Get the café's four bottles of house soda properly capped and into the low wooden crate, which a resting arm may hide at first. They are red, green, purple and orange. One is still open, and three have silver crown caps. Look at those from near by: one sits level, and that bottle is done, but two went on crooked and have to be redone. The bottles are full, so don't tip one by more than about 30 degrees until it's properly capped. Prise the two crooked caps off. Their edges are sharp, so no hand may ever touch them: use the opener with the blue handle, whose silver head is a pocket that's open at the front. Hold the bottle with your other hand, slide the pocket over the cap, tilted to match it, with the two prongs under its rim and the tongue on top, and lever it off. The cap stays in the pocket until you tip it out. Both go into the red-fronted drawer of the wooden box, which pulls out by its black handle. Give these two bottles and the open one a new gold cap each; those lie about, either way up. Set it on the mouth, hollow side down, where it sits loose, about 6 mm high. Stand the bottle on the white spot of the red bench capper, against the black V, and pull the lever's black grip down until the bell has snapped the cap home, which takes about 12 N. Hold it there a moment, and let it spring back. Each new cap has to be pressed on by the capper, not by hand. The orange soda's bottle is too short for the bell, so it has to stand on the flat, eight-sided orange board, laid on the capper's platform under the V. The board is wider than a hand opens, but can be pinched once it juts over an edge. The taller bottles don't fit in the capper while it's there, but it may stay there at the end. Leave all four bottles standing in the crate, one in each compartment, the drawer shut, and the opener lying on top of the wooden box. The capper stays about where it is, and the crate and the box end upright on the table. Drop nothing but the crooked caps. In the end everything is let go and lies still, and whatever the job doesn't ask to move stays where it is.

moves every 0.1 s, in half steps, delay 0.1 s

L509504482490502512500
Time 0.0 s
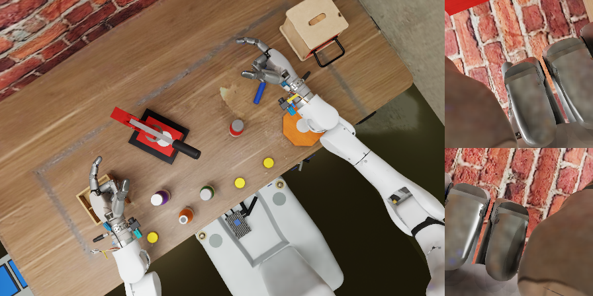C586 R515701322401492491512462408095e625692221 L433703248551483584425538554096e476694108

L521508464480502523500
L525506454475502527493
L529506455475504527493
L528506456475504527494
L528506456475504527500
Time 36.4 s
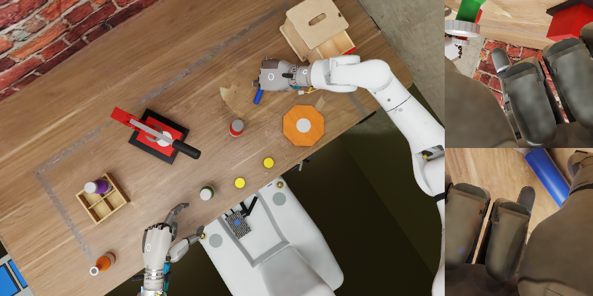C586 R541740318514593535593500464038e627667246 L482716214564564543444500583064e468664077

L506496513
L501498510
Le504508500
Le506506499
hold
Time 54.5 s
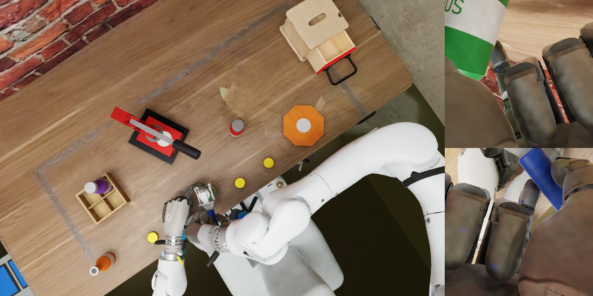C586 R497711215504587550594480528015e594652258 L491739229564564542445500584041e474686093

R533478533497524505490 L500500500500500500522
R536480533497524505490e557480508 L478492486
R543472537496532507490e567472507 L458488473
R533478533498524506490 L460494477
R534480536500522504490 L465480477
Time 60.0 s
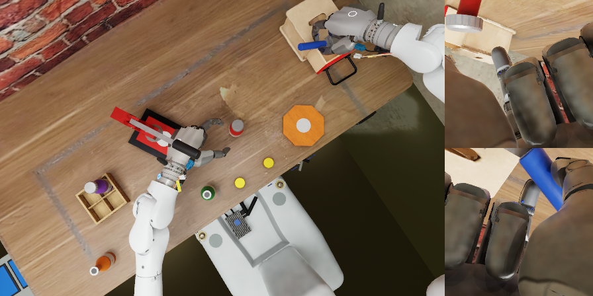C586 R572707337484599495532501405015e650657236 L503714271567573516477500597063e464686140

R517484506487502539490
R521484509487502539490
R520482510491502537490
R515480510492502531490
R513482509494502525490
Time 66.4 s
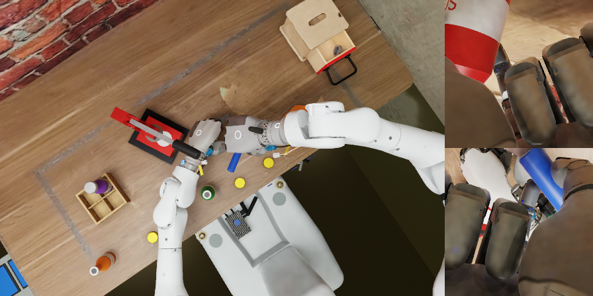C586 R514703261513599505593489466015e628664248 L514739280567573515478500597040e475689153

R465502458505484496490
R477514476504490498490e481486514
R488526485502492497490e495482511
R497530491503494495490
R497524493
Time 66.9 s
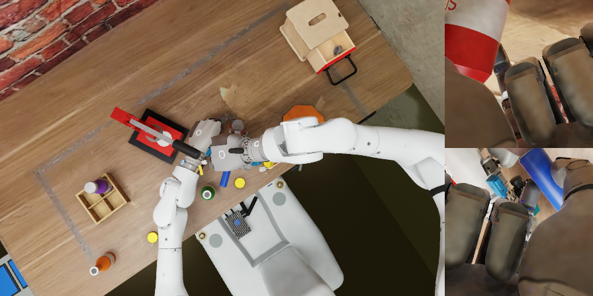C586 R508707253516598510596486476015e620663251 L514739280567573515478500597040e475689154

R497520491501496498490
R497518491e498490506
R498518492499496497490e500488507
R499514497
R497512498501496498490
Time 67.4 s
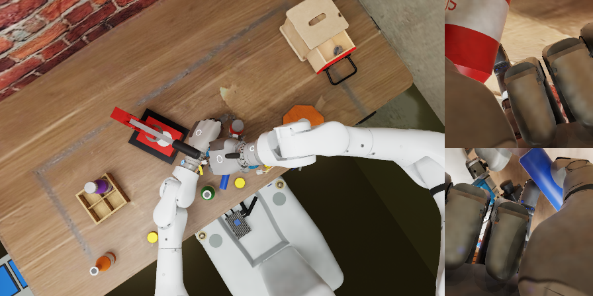C586 R507712251518598511596485478015e620662251 L514739280567573515478500597040e475689154

R496512495
R497506498
hold
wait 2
R501500506503502499490
R502498511
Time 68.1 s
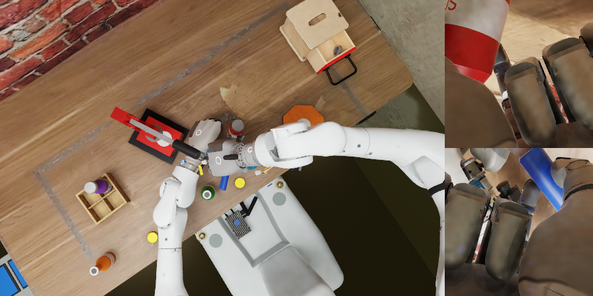C586 R507713251518598512597484480015e619663251 L514739280567573515478500597040e475689154

R502496511503502499490
R501496513503502499490
R502496516504504500490
R504498517e507482507
R504500512e506482509
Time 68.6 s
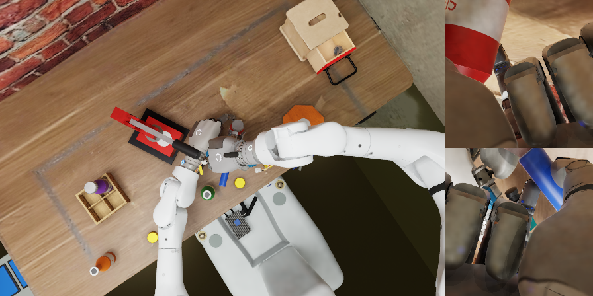C586 R507713254518597514596485477015e619662252 L514739280567573515478500597040e475689154

R505502510
R503502509
R505506508
R505508508
R506510509
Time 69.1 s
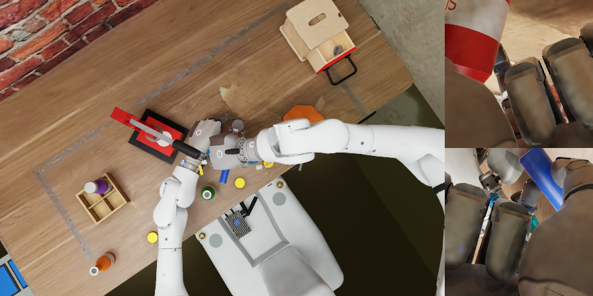C586 R507713256518597514596486477015e620660252 L514739280567573515478500597040e475689154

R507512507
R509512513
R510512518
R509510520
R511510524
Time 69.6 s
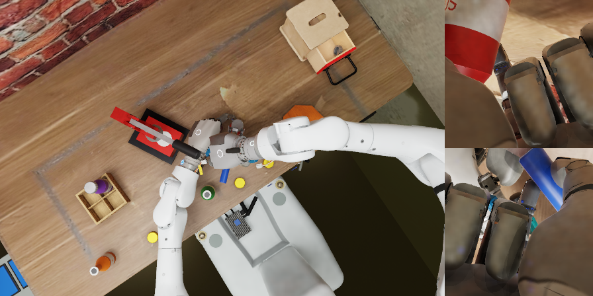C586 R507714256517598514597486479015e620660252 L514739281567573515477500597040e475689154

R500500500500500500490
R500500500
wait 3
R500500496
R498498489
R497498486
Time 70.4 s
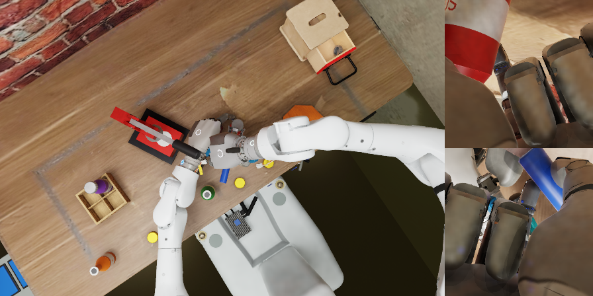C586 R507714256517598514597486479015e620660252 L514739281567573515478500597040e475689154

R495498482
R496498481
R497498479
R498500484
R499502490
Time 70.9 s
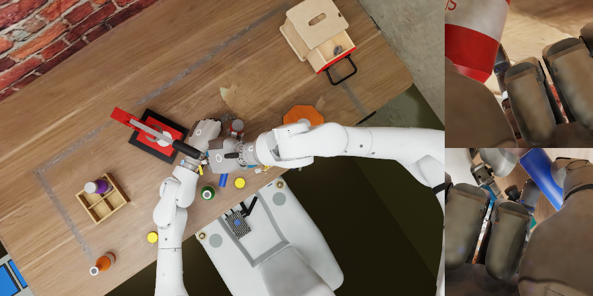C586 R506713253517598514597486478015e620661252 L514739281567573515478500597040e475689154

R500502496
R500502496
R500502496
R500502496
R500502496
R500500496
R500500496
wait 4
R501496503
R502492508498502499490
R502490511
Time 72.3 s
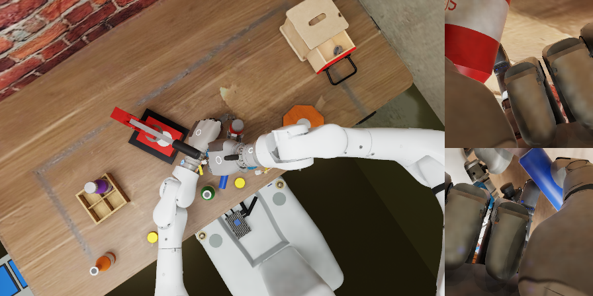C586 R507714252517598513597486479015e620661252 L514739281567573515478500597040e475689154

R501488517
R503486518498502499490
R503488518
R501492517
R500498514
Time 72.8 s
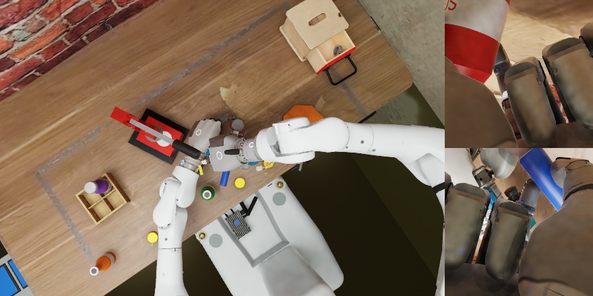C586 R507712254519598511596484478015e620659253 L514739281567573515478500597040e475689154

R502500516
R501498517e506484506
R502500516e506484506
R504502517
R505506515
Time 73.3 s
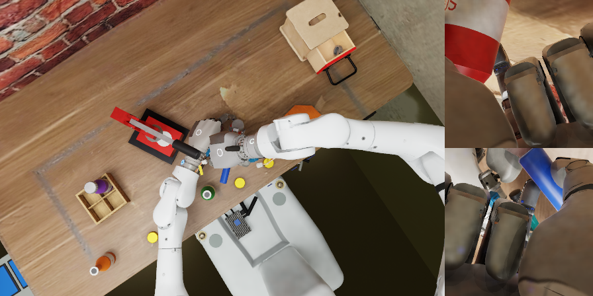C586 R508712256518598511597485479015e620658253 L514739280567573515478500597040e475689154

R506508513
R505508518
R508508522
R508508522
R509508527
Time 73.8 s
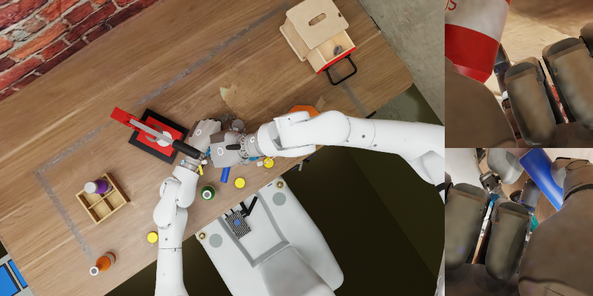C586 R508713256517598511597485480015e620658253 L514739281567573515477500597040e475689154

R500500500500500500490
hold
hold
hold
hold
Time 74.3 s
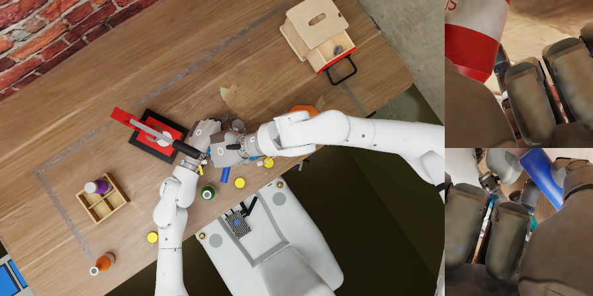C586 R508713256517598511597485480015e620658253 L514739281567573515478500597040e475689154

R499500497
R498498492
R498498489
R497498486
R496498483
R496498483
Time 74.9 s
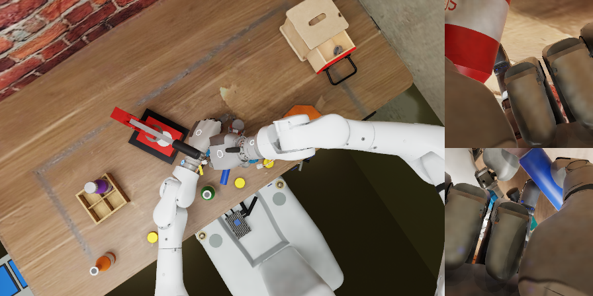C586 R507713254517598511597485479015e620658253 L514739280567573515478500597040e475689154

R497498491
R498500496
hold
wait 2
R502504504497502501490
R505506508497504501490
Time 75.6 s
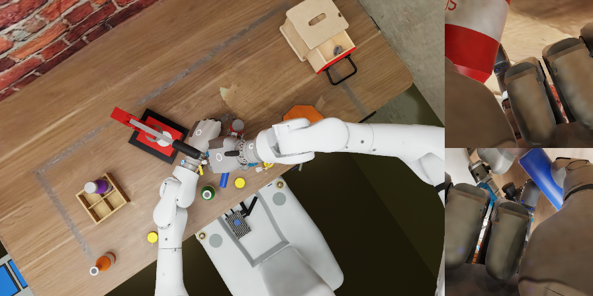C586 R507713253517598511597486480015e620658253 L514739280567573515478500597040e475689154

R508508510
R505504510
R503504514500502500490
R503502514
R503502514
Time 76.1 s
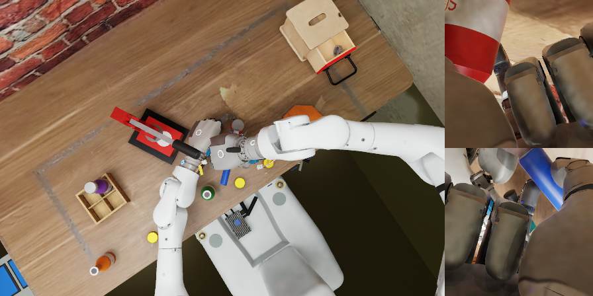C586 R508714254517598510596485478015e621659253 L514739280567573515478500597040e475689154

R504502512
R502504511
R502506511
R503508509
R505508510
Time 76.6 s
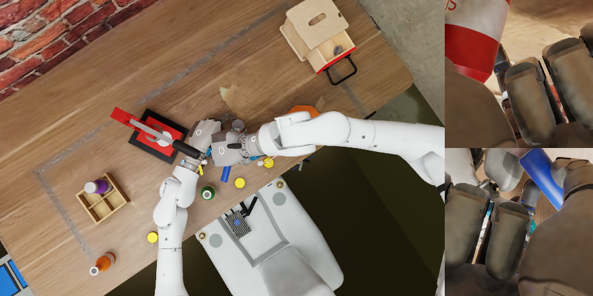C586 R508715257517598510596485478015e621658253 L514739280567573515478500597040e475689154

R506506513
R505504510
R506504516
R509506520
R509506523
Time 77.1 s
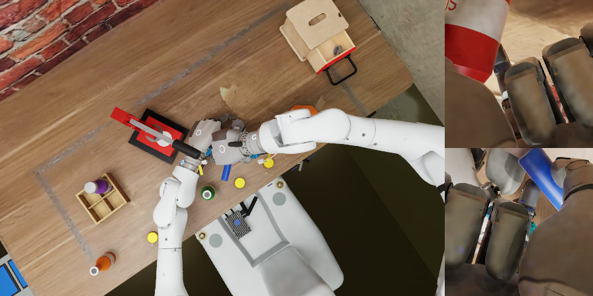C586 R509716258516598509597486479015e621658253 L514739280567573515478500597040e475689154

R508504522
R508504522
R508504524
R509504523
R508504524
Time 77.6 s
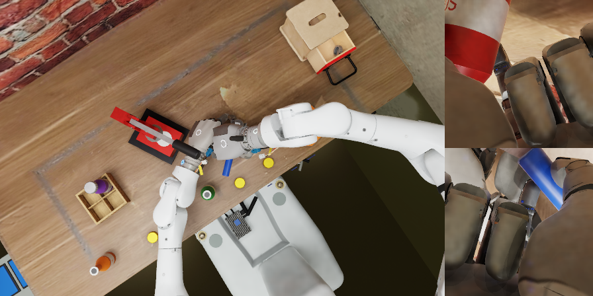C586 R509717261516598509597486479015e621658253 L514739280567573515478500597040e475689154

R509504520
R508504517
R506504516
R506502513
R505502508
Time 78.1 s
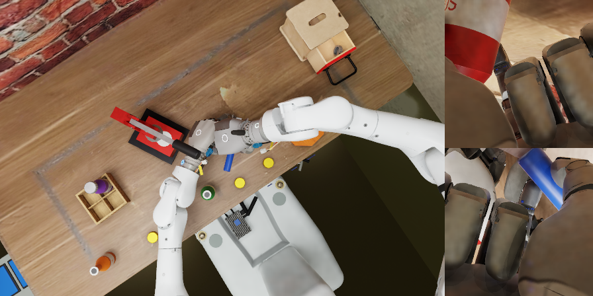C586 R510717264516598509597486479015e621657253 L514739280567573515478500597040e475689154

R505502508
R505502508
R505502508
R505502508
R505502508
R505502508
R502494508489504502490
R501486510478504505490
R500480512472504506490
R497478512472504506490
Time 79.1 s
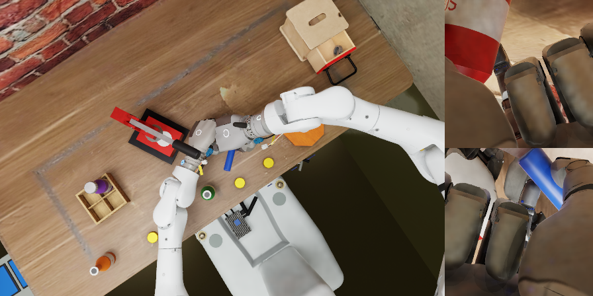C586 R510715264514599499597486479015e621657254 L514739280567573515478500597040e475689154

R497478512475504505490
R497480512477504506490
R497482512477506506490
R496482514478506505490
R497482515478504505490
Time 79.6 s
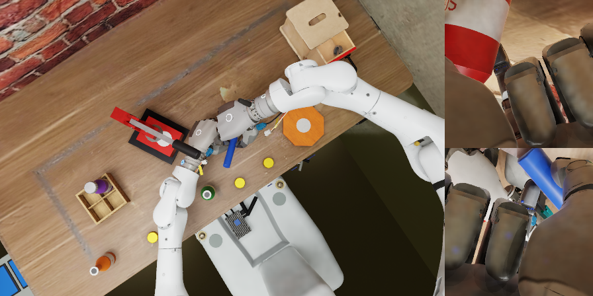C586 R510711266509597476597485479015e617656255 L514739281567573515478500597040e475689154

R497480515480504506490
R498482511491502503490
R498482506
R498488499518498497490
R498496489532496495490
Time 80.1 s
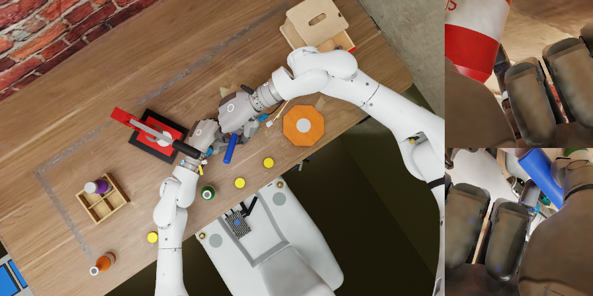C586 R510708268508594468596485479015e615656255 L514738281567573515478500597040e475689154

R499500487539494494490 L498504499
R500504486539492494490 L498504499
R500502486521494497490
R497502486521494497490
R500508493529496495490
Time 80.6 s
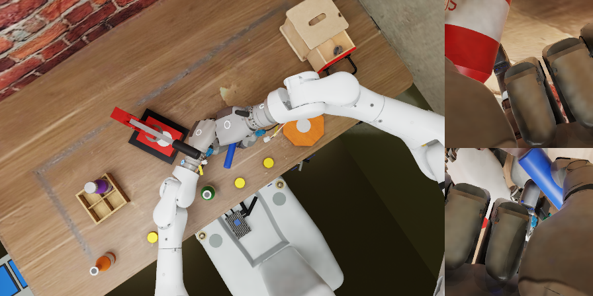C586 R510710266514599495596485478015e620654255 L514739281567573515478500597040e475689154

R498504484521494497490
R501506484522494495490
R502508489533494493490
R500502486538492493490
R501498487538490493490
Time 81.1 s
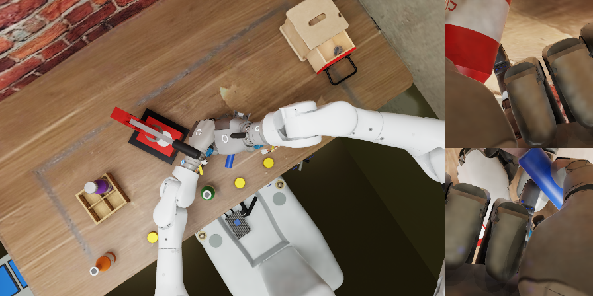C586 R511712266520596522596485477015e622654254 L514739280567573515478500597040e475689154

R500496488522494495490
R496498488506496499490
R494498494
R496496495
R496496495
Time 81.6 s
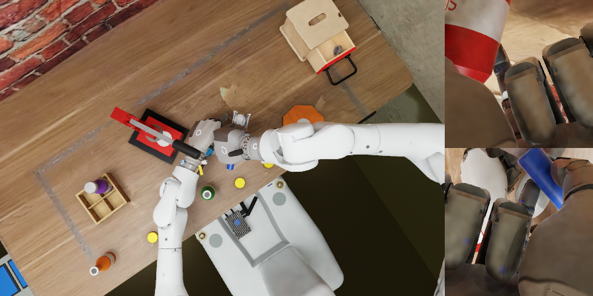C586 R512712265522591534596485478015e621655254 L514739280567573515478500597040e475689154

R496496495
R496496495
R496496495
R497496498
R497496498
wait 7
R518496524498510503490 L500500500500500500529
R539492547497520508490 L500500500500500500529
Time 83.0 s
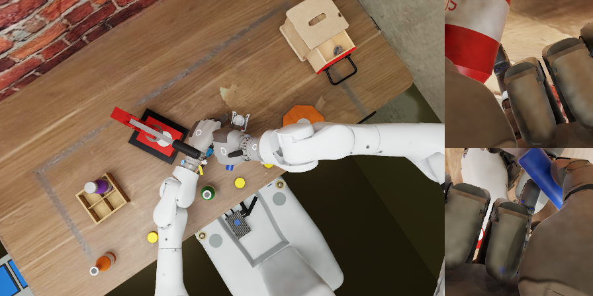C586 R511711265521592534597486478015e622655254 L514739280567573515478500597040e475689153

R554494563498526506490 L500500500500500500523
R542500541498518503490
R539500539498518503490 L482498495
R545500545497522505490 L465494492
R553498558496526507490 L452490493
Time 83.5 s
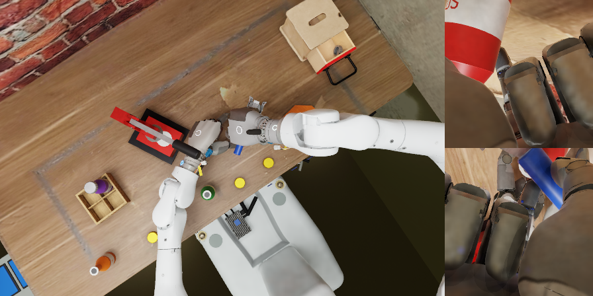C586 R520709276521594529592491462015e632651251 L513738280567573515478500598063e474689153

R539502539498518503490 L463490498
R539504542498518503490 L466484497500500504500
R545504548497520505490 L464476493498502506500
R557504563497526505490 L456466495500502507500
R543506544498518503490 L469472499
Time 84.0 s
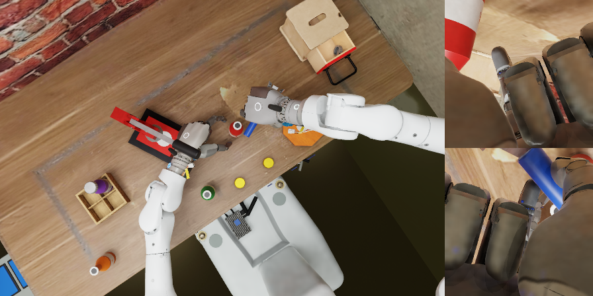C586 R530708288520595523584495447015e641647248 L504735277565575514479501598063e470687151

R541508543498518503490e522502484 L484480499501506510500
R545508548497522505490e525502480 L494486498498510518500
R556512560496526507490 L493482500499510521500
R542512539495518504490 L497486501500506514500
R544510543498518503490 L499490497499508516493
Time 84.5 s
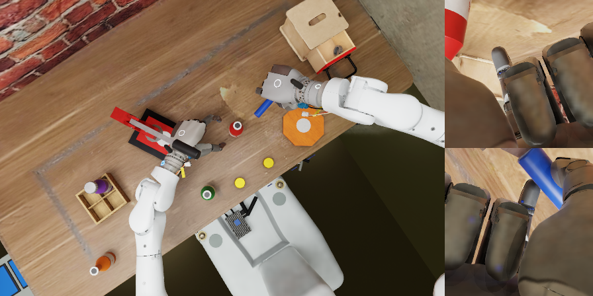C586 R539708300518597517574498433015e647645244 L500731277557582510484499599063e466684152

R544508550497522505490 L501496491497510519493
R557510563497526505490e515504484 L501490491499510521500
R541508543498518503490e510512488 L502492494499506513500
R540514538497518505490 L506496487497508515500
R543516544496522507490 L507500478499508521500
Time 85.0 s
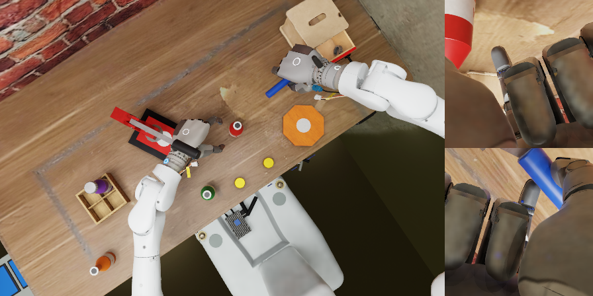C586 R549708311516598512562500422015e650644241 L501731274545589504491500600059e464682151

R556512560497526505490 L512498474500510522500
R542508541498518503490e504516491 L513498480500508514500
R541508540498518503490e501524491 L516504472499508513494
R543514547496520507490 L515508462497508519494
R554518556494526506490 L520508454498508522500
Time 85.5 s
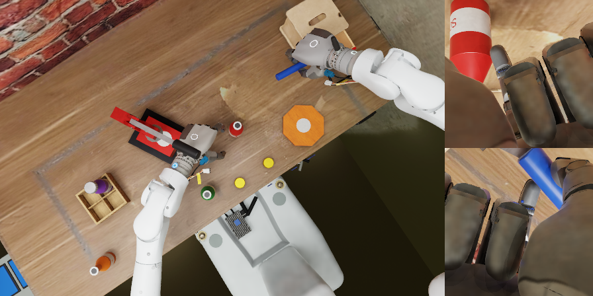C586 R558709323512599508548501412015e651646240 L502731268529596501498500600054e461681147

R538510541497518505490 L521502468500506514500
R532504535495514511490e501524491 L525504457502508516500
R539502539494516517490e500530488 L526510441500508522500
R545506541492520516490 L531510437499508521500
R531504525491512518490 L536512437500508522500
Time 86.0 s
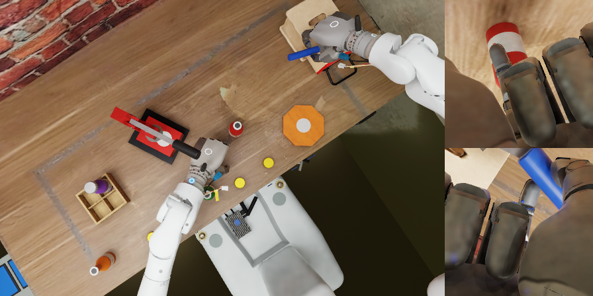C586 R567710334503600502533501406015e651650238 L506733257512599500504500600053e460682139

R519496515492506523490 L534516436502508523500
R520492513491504525490e501528487 L540520431500510522500
R522494507488504530490e498538484 L538522434501508520500
R517492504489504536490 L535522439503506518500
R515498503492502523490 L524516459500504512500
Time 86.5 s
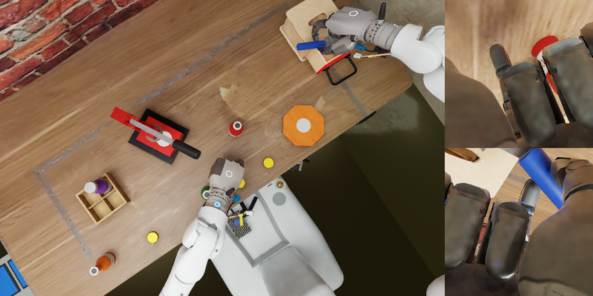C586 R571706337480598494529500404015e651655236 L512737243491600502509499600053e460684130

R515496503492502523490 L519512470498504506500e499500490
R512488503488500533490 L512510474499504509500
R519484507487502539490e476534504 L512510477500504507500
R522484510487502539490 L511506486
R517480511490502538490 L504506491
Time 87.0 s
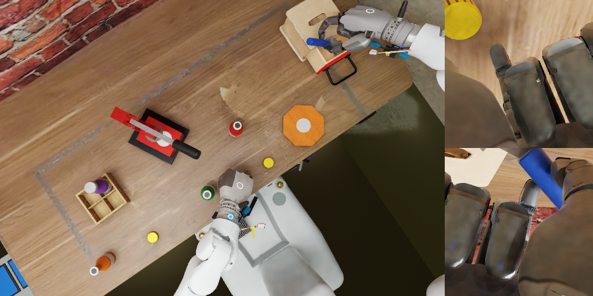C586 R574704337455588485530499404015e648660236 L516740236484599502512500599053e461684126

R516482513491502532490 L500502496
R511488509493502526490
R509488508495502523490
R508488505493500522490
R510490506493500522490
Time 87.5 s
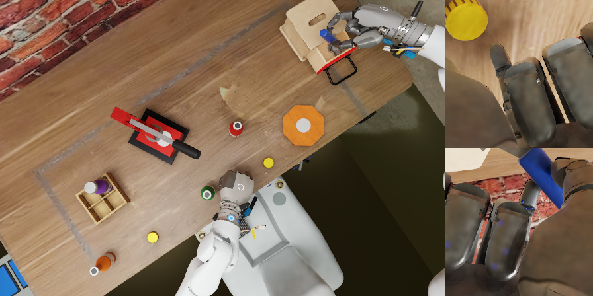C586 R578700338435573480529500404015e640665240 L517740235484599502513500599053e461684125

R506488509494502520490
R501488510497502512490
R498492506
R499496502
hold
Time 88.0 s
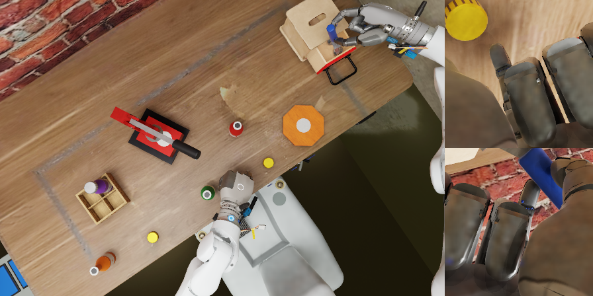C586 R579698339427565478529500404015e632664246 L516740235484599502513500599053e461684125

R503504499
R504504500
hold
hold
R501504498
